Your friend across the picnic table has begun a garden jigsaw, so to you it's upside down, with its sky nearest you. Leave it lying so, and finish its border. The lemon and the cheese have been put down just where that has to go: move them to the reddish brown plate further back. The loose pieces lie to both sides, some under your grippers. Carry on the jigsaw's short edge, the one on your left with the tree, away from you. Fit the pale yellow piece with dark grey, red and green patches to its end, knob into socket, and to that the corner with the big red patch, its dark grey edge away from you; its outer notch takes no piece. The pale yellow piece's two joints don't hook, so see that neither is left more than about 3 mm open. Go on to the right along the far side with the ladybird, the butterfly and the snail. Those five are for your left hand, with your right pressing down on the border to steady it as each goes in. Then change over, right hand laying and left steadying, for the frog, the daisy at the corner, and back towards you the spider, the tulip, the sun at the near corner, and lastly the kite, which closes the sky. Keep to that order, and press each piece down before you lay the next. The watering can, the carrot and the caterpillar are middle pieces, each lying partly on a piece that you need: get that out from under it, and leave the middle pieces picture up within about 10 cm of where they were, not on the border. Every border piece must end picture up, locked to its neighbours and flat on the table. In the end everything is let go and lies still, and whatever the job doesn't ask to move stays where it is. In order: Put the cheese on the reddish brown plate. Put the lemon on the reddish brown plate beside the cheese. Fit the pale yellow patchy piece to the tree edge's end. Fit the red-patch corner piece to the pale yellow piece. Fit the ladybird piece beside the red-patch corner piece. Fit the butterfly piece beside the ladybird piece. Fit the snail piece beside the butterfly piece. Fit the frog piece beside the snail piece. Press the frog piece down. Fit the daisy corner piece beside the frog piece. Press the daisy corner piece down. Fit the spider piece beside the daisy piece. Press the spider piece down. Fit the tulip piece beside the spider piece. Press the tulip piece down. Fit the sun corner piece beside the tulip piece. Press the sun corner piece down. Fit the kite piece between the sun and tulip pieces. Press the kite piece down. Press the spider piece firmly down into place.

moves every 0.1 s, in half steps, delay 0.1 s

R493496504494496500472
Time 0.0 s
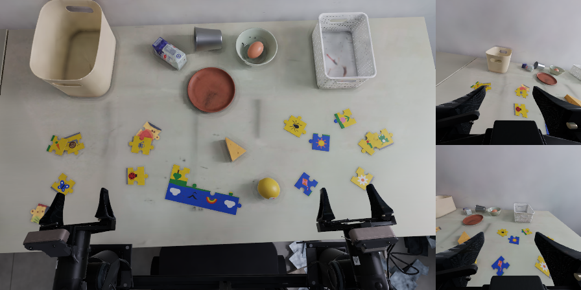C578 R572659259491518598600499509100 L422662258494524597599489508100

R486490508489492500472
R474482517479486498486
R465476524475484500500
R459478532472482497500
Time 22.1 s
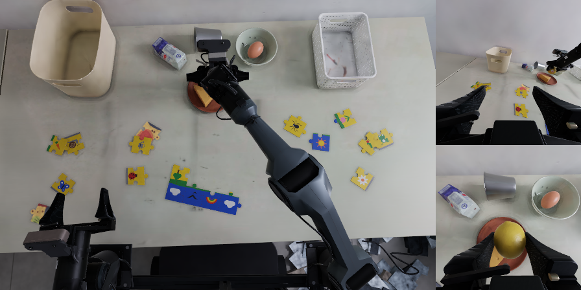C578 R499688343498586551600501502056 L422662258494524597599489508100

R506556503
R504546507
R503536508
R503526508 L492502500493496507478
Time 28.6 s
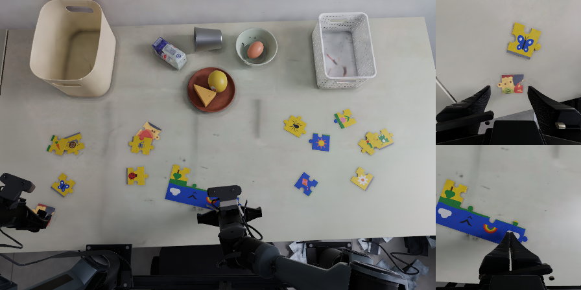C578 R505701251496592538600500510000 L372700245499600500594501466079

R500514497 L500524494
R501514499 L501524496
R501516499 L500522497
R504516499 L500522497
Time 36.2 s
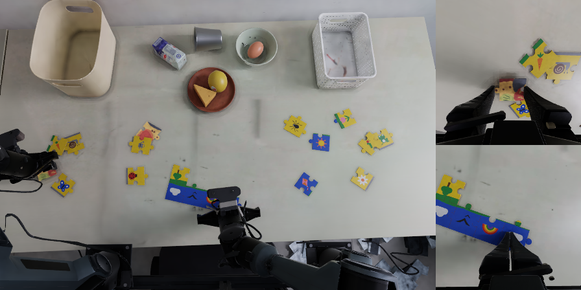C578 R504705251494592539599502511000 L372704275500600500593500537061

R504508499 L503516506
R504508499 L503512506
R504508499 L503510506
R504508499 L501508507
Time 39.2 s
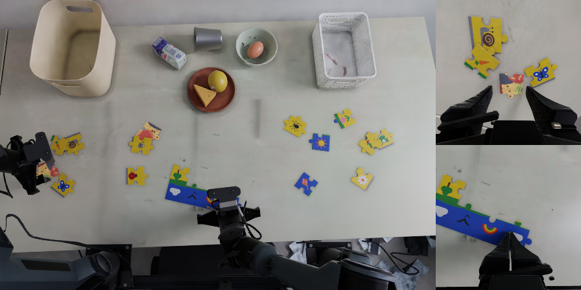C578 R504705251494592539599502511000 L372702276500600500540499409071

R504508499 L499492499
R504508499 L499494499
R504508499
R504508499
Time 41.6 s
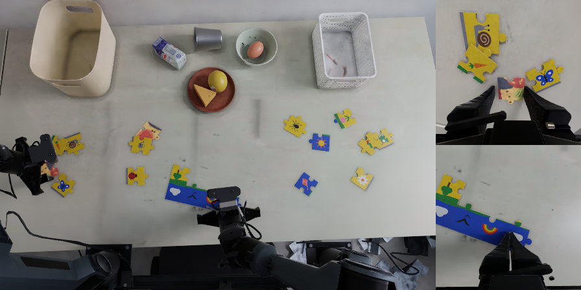C578 R504705251494592539599502511000 L373706276500600500540500408059

R504508499 L503506494497500500495
R504508499 L504504496497500500495
R504508499 L501504496499500499495
R504508499 L501504496499500499495
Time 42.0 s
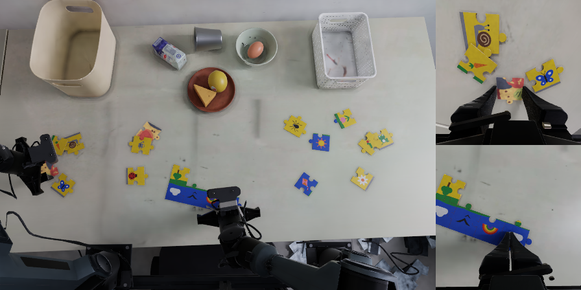C578 R504705251494592539599502511000 L373706276500600500540500408053

R504508499 L501504496499500499495
R506508500 L503504497499500499495
R504508499 L503504497497500500495
R504508499 L503504497497500500495
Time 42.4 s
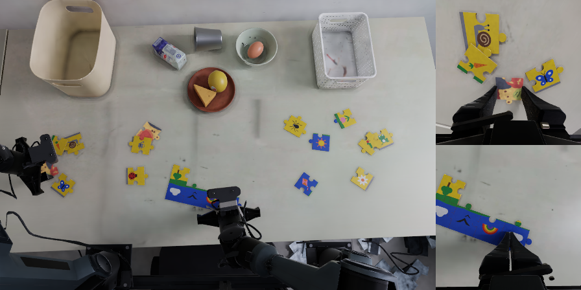C578 R504705251494592539599502511000 L373706276500600500540500408050

R506508500 L501504496499500499509
R504508499 L501504496
R504508499 L501492496
R506508500 L503478497500500500500
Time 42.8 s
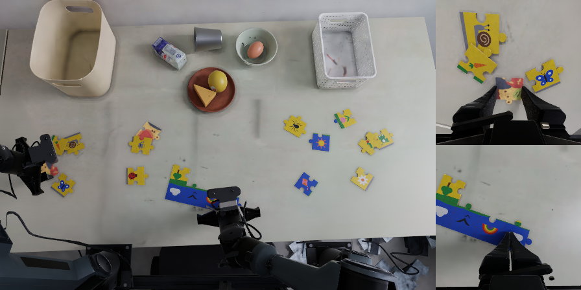C578 R504705251494592539599502511000 L373706276500600500540500408050

R506508500 L503464497
R504508499 L501452496
R504508499 L499458501
R504508499 L494466506
R504508499 L491474511504500504500
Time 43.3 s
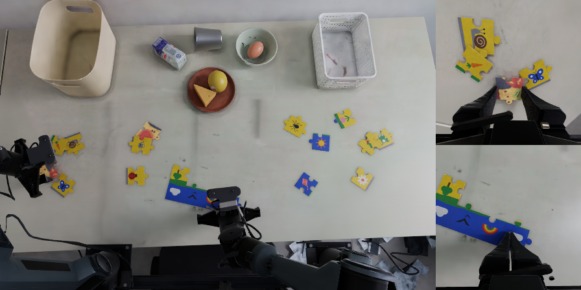C578 R504705251494592539599502511000 L374704274502600497540497408050

R504508499 L491476511504500504500
R504508499 L490476513506500506500
R504508499 L490478513506500506500
R504508499 L491482508
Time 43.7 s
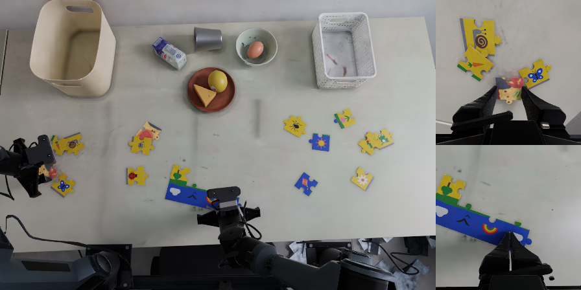C578 R504705251494592539599502511000 L374702275502600498540498408050

R504508499 L494490506
R504508499 L499494501
R504508499
R504508499
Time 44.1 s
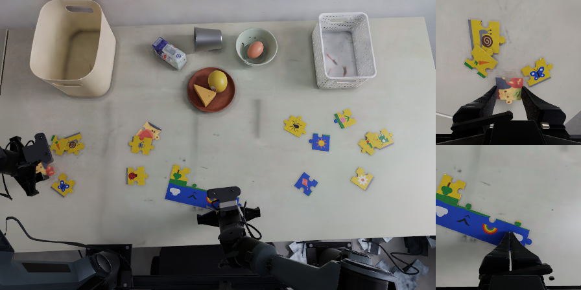C578 R504705251494592539599502511000 L373701276500600500540500409050

R504508499
R504508499
R504508499 L527496504500490497500
R504508499 L554492506500480497500
R504508499 L576494506500474497500
R504508499 L590500506500474497500
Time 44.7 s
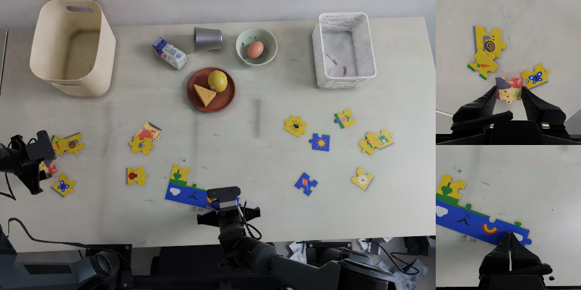C578 R504705251494592539599502511000 L377699277500600500545500411050

R504508499 L590504506500476497500
R504508499 L589504510501476499500
R504508499 L589504510503476497500
R504508499 L588504512504476499500
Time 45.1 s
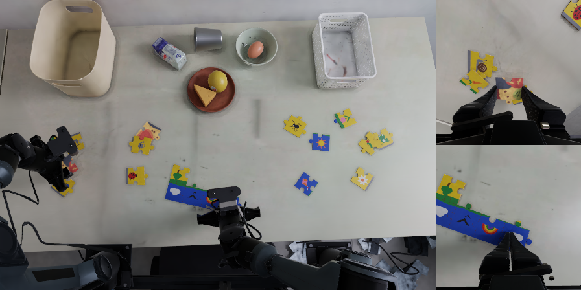C578 R504705251494592539599502511000 L392699277500600498556498417050

R504508499 L588504512504476499500
R504508499 L590504512503474497500
R504508499 L589504510503474497500
R504508499 L589504510503474497500
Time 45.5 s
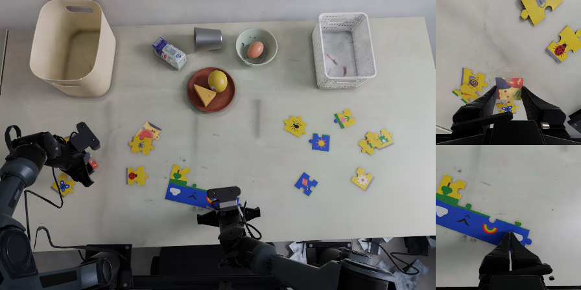C578 R504705251494592539599502511000 L406699278500600498566499424050

R504508499 L590504512504476496500
R504508499 L589504510504476496500
R504508499 L590504509503476497500
R506508500 L590504509503474497500
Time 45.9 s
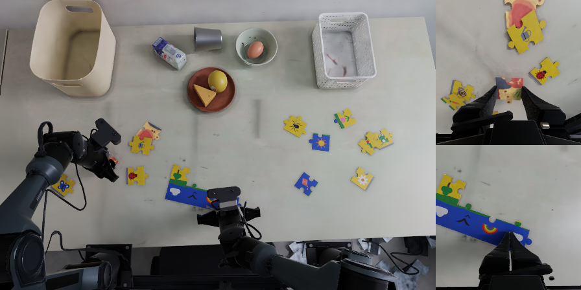C578 R504705251494592539599502511000 L420699280500600499574500433050

R504508499 L589504510501474496500
R504508499 L590504512501474496500
R504508499 L592504513501476496500
R506508500 L590506512501476496500
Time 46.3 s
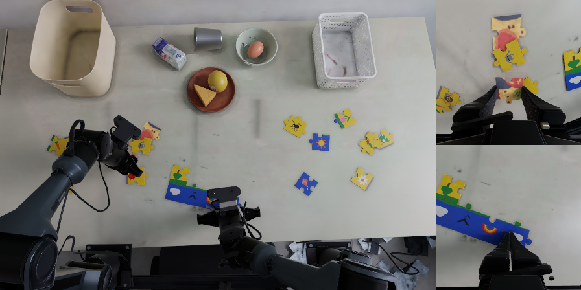C578 R504705251494592539599502511000 L435698281500600501582501442050

R504508499 L590506512501476496500
R504508499 L590506509500474497500
R506508500 L589506508499474496500
R504508499 L590510506497474497500
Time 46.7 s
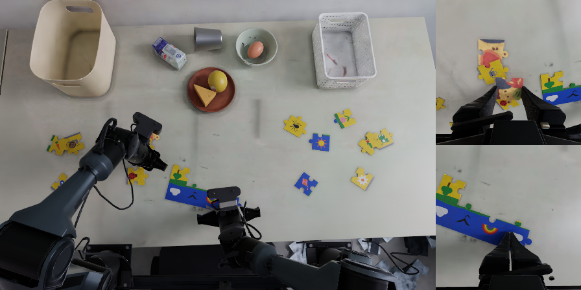C578 R504705251494592539599502511000 L449698284500600503588501453050

R504508499 L586512505497476497500
R504508499 L579514503497478497500
R504508499 L559512503499484499500
R504508499 L549514502499484499500
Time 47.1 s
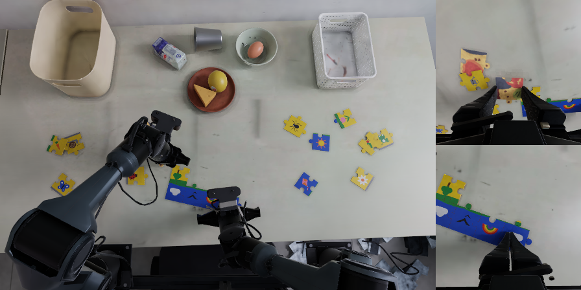C578 R504705251494592539599502511000 L462699285500600503593501463050

R504508499 L541514502499484499500
R504508499 L538514502499484499500
R504508499 L533514502499486499500
R504508499 L527514502499488499500
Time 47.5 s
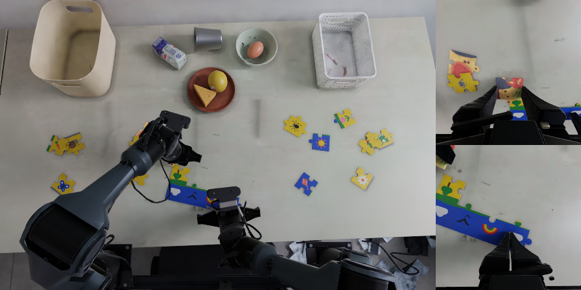C578 R504705251494592539599502511000 L469700286500600503596501471050

R504508499 L520512500499492499500
R504508499 L513514499
R504508499 L510514496
R504508499 L510516496
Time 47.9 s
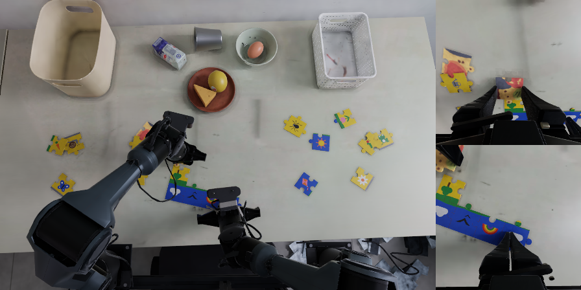C578 R504705251494592539599502511000 L471701285500600503597501475050

R504508499 L509516494
R504508499 L507516496
R504508499 L506516497
R504508499 L504518496
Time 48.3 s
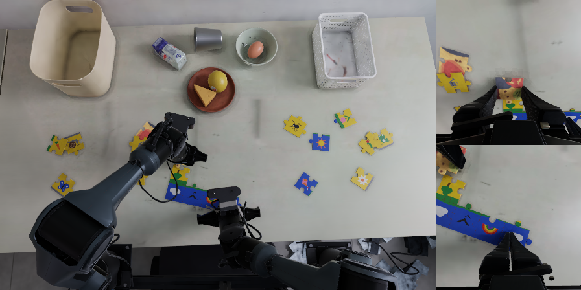C578 R504705251494592539599502511000 L472702285500600502597501475050

R504508499 L504516496
R504508499 L504516496
R504508499 L504514496
R504508499 L504512496
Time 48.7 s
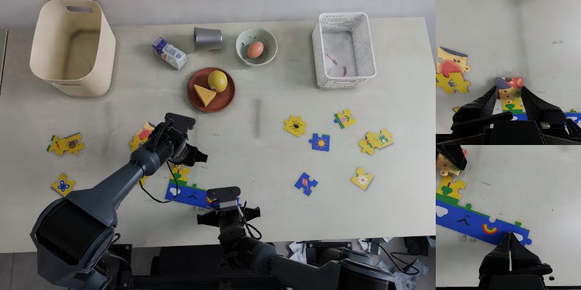C578 R504705251494592539599502511000 L472703285500600502597501475050

R504508499 L503512497
R504508499 L503512497
R504508499 L503510497
R504508499 L503506497
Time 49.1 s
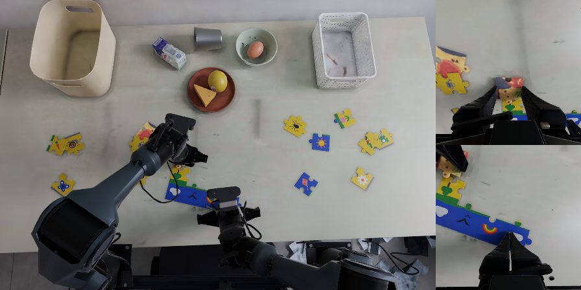C578 R504705251494592539599502511000 L472704285500600502597501475050

R504508499
R504508499
R504508499
R504508499
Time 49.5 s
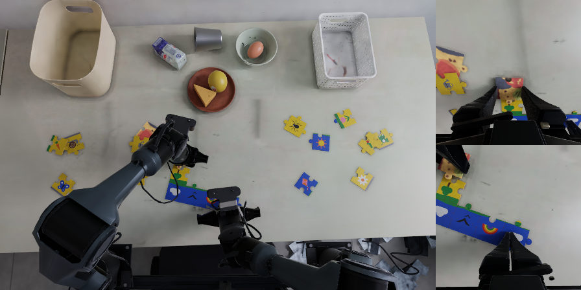C578 R504705251494592539599502511000 L473704284500600502597500475050

R504508499
R504508499
R504508499 L503502500
R504508499 L504502499
R504508499 L506502497
R504508499 L506502497
R504508499 L506502497
R504508499 L504502499
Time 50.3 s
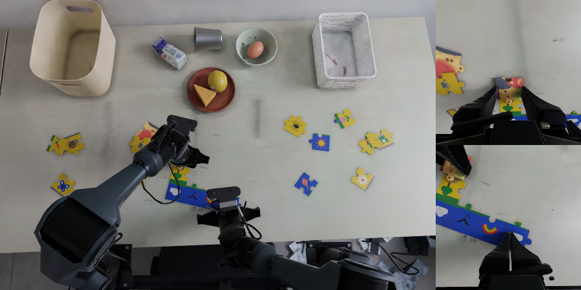C578 R504705251494592539599502511000 L473705284500600502597500475050

R504508499 L504502499
R504508499
R504508499
R504508499 L500502500
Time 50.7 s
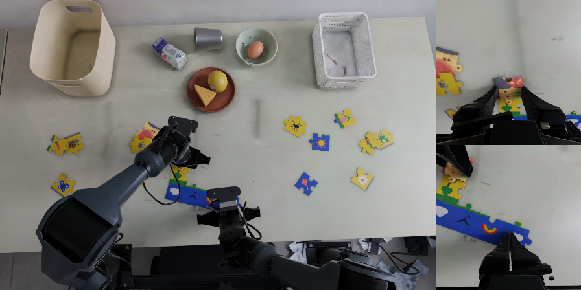C578 R504705251494592539599502511000 L474705283500600502597500475050

R504508499 L500502500
R504508499 L500504500
R504508499 L500506500
R504508499 L500506500
R504508499 L500504500
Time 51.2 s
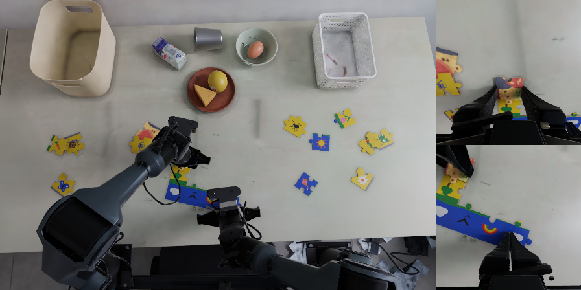C578 R504705251494592539599502511000 L474706283500600502597500475050

R504508499
R504508499
R504508499
R504508499
R504508499
R504508499
R504508499
R504508499
R504508499
R504508499
R504508499
R504508499
R504508499 L500500500500500500490
R504508499
R504508499 L500500500500500500511
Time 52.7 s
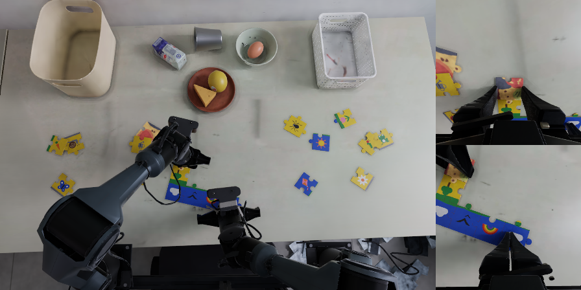C578 R504705251494592539599502511000 L474706283500600502597500475050

R504508499 L500500500500500500511
R504508499 L500498500500500500507
R504508499
R504508499
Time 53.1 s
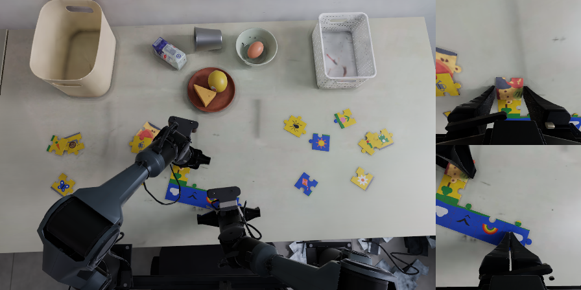C578 R504705251494592539599502511000 L474706284500600502597500475059

R504508499
R504508499 L500478500
R504508499 L499456499
R506508500 L500460497
R504508499 L501470496
R504508499 L501488499501500499460
R504508499 L500498500500500500460
